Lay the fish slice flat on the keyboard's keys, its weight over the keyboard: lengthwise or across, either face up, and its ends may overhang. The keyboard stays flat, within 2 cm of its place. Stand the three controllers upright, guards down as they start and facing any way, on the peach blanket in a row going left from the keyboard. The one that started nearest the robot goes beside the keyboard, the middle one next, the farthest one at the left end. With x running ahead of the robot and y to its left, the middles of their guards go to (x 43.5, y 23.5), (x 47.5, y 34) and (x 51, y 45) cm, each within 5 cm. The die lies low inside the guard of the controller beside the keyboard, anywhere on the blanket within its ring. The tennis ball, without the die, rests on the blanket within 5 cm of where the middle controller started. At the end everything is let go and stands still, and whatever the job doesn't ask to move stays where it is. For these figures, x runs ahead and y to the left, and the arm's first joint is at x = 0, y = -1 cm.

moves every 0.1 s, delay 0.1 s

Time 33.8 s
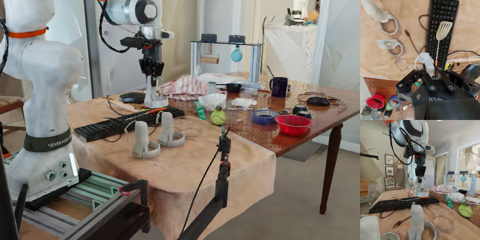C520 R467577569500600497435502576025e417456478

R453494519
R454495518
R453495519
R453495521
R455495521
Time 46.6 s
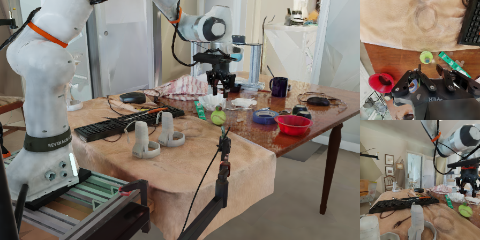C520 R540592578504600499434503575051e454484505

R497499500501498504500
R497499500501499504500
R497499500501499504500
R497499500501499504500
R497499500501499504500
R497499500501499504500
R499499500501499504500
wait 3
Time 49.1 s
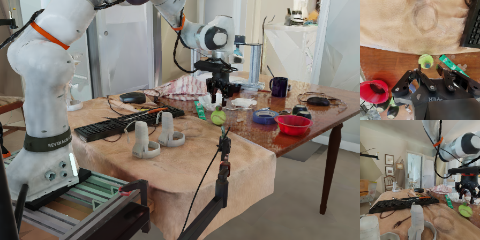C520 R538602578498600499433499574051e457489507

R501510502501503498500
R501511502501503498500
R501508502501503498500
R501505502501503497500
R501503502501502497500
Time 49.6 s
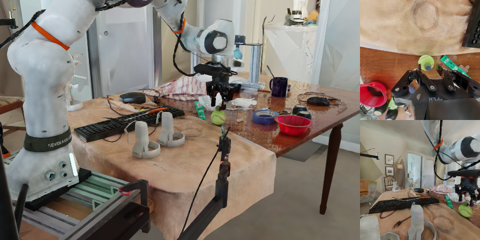C520 R538605578498600499433499575051e457490507

R501501502501502498500
R500501501501502498500
R500501501501502498500
R500501501501502498460
R500501501501502498460
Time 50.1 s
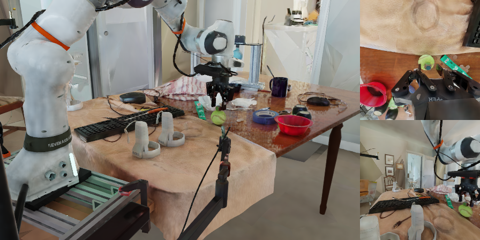C520 R539605578498600499433499575048e457490508

R500501501501502498460
R499501500500502498463
R498502499500502499472
R498501498500501499481
R497501498499501499481
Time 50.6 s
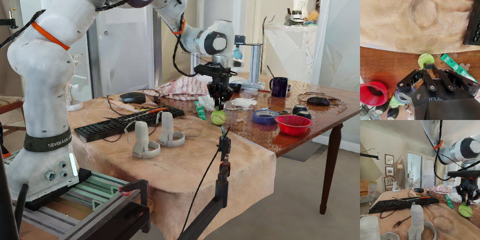C520 R539605579499600501435499576019e457490508

R497501497499500499481
R497501497
R497501497
R497501497
R497501497
R497501497
R497501497
R497501496
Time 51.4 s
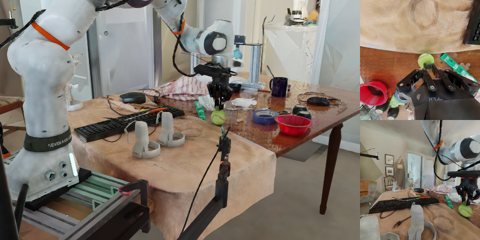C520 R539605580500600501435499576019e457490508

R498501496
R499501496
R500501496
R500501496
R500501496
R500501497
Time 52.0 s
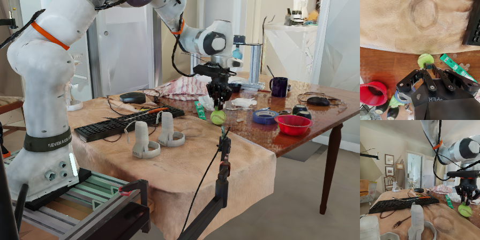C520 R538605579500600501435499576019e457490507

R500501497
R500501497
R500501497
R500501497
R500501497
R500501497
R500501498
R501501498
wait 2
R498489499
R496476499
R482472501
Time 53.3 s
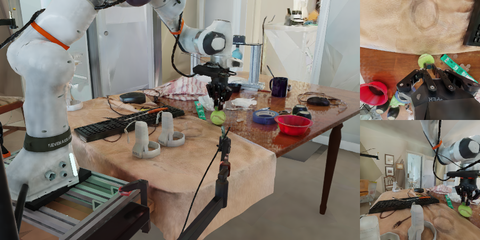C520 R538605579500600500435500576019e456488507

R469468502
R461470502
R455476502500498501490
R452482501500497501490
R455487501501496500490
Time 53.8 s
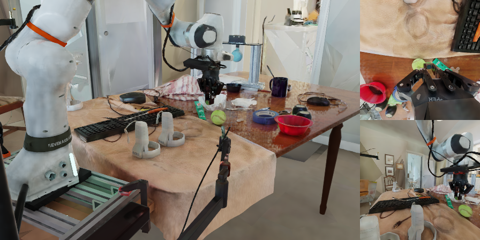C520 R525599580499600499434501575019e450481505

R454489502501495500490
R453490503502493499490
R455489504502493499490
R454488505502492499490
R453488505502491499490
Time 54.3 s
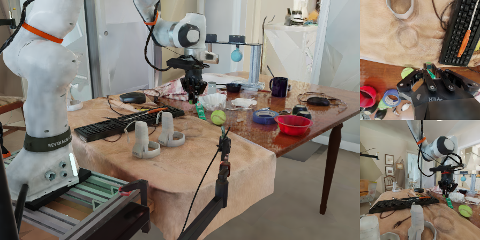C520 R506599581499600498427501568019e441474503

R456488505502491499490
R456488505502491499490
R456488505502491499490
R458488506502491499490
R457488506502491499490
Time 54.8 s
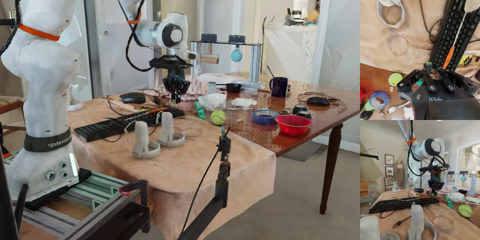C520 R490599582499600498420500560019e435469500

R456488507502491499490
R459488507502491499490
R458488507502491499490
R458488507502491499490
R460488508502492499490
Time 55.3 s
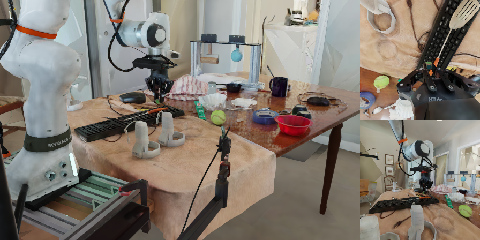C520 R473599582499600498414500550019e429466497

R458488508502492499490
R457488509502491499490
R459488509502491499490
R459488509502491499490
R458489510502491499490
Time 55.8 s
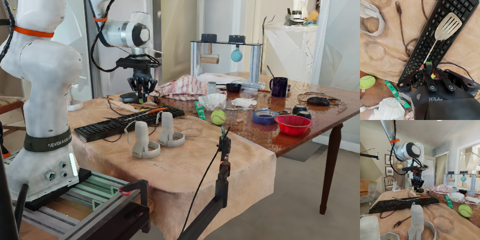C520 R454599584499600498408500539019e423463495

R461489510502492499490
R459489510502492499490
R458489511502491500490
R460488511503492500490
R459488511503492499490
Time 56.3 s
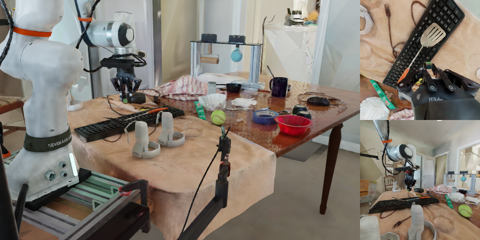C520 R438599584499600498404500529019e419462494

R458488511503492499490
R459489511502492499490
R458491512502493500490
R457494512502494500490
R460496513502495500490
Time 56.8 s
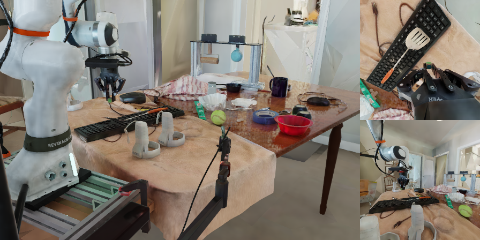C520 R421599585499600498402500520019e415461494

R463506513502496500490
R466516514502498500490
R471522514
R479529514
R487530515
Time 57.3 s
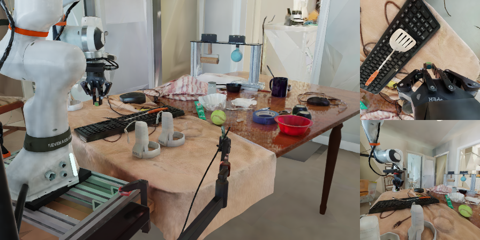C520 R409605585500600498401501516019e414463498

R493528515
R496524516
R498518517
R499513517
R500509518
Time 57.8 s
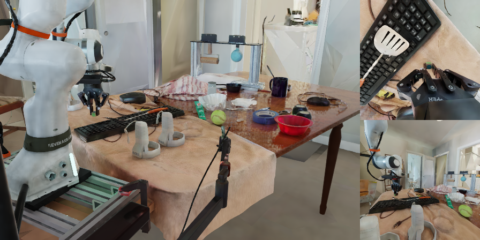C520 R406616584500600498401500516019e415466505

R501507519
R502506519
R502506519
R502507520
R501505520
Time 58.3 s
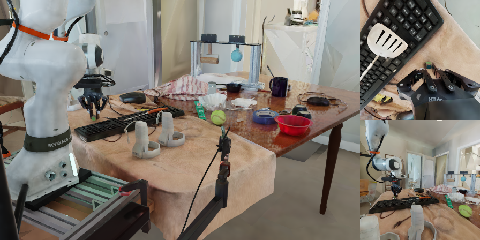C520 R406620584500600498401500516019e416468508

R501502520
R501499520
R502498520
R502498520
R502498520
R502498520
R502498520
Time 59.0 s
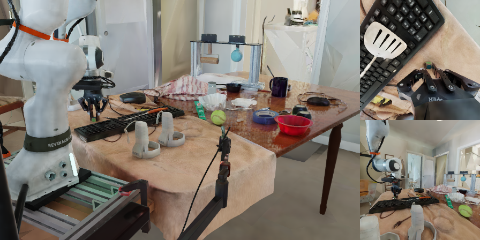C520 R406620585500600499401500516019e416469509

R501498518
R501499512
R500500506
hold
hold
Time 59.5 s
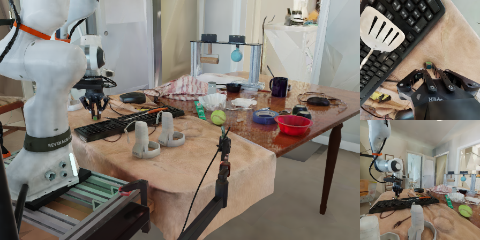C520 R406620589499600500401499517019e416470510

hold
hold
hold
hold
R501499499
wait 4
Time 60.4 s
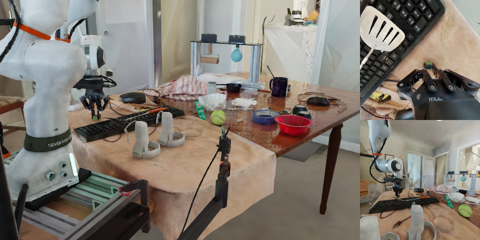C520 R406620589500600499401500517019e416470511

R500499499500499500540
R500498499500500500540
R500498499500500500540
R500498500500500500540
R500485500501500500538
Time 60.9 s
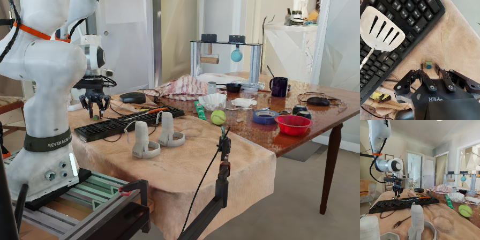C520 R407620589500600499401500517047e416470510

R500472500501500500529
R501452497500499500520
R502435494500499500511
R511429484500495501500
R522429474501490501500
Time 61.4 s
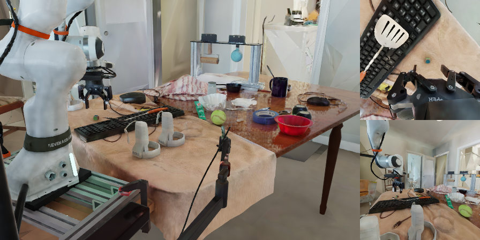C520 R409604590501600499401501515076e414464500

R530446464501486502500
R534463457501483502500
R532477455501482502500
R532486456500482501500
R532490456501482501500
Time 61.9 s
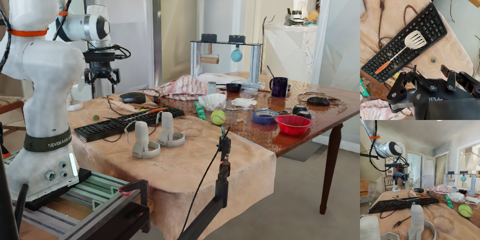C520 R420591581501600499400501497076e412458486

R532492458501482501500
R533492458501482502500
R534492459501481502500
R533493460502482502500
R533493460502482502500
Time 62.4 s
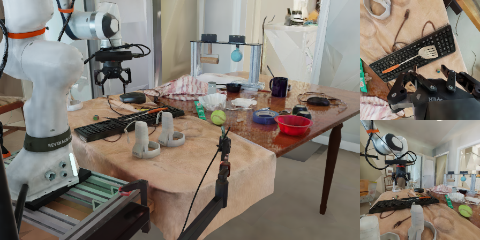C520 R434589569501600498403501476076e410456476

R533493460502482501500
R532493461502482501500
R532493461502481501500
R533493461502481501500
R533493461502481501500
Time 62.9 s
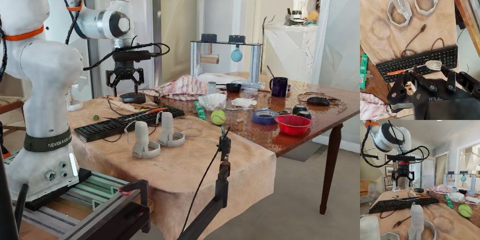C520 R449587556500600498412499453076e410455468

R533493461502481501500
R534493461502481500500
R533494462501481500500
R533494462501482499500
R533494462502482500500
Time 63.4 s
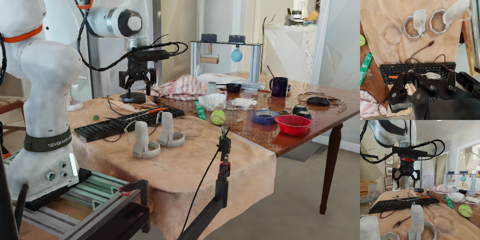C520 R462586545500600498422499437076e409454463

R532494463502483500500
R533494462502487500500
R532494463502491499500
R529495466502494499500
R520496474502495500500
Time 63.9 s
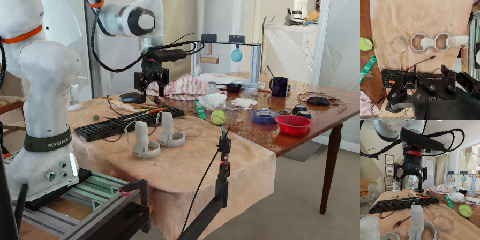C520 R476584533500600499431499428076e410454459

R516496478501496500500
R514496481501497500500
R514496483501497500500
R514496484502497500500
R512495487502497499500
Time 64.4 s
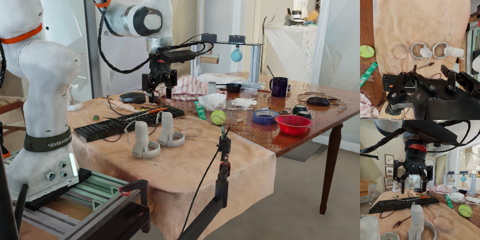C520 R482584526499600499432499427076e410454457

R511495489
R509495491
R509495491
R509496491
R509496491
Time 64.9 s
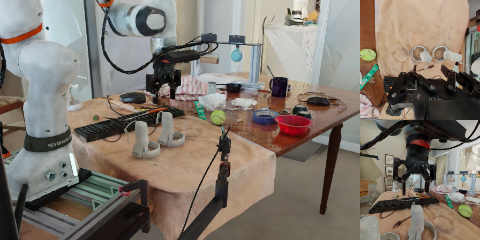C520 R485583523500600499432499427076e410455457

R506496493
R504496495
R503497497
R502497497
R502497497
R502497497
R502497497
R502497497
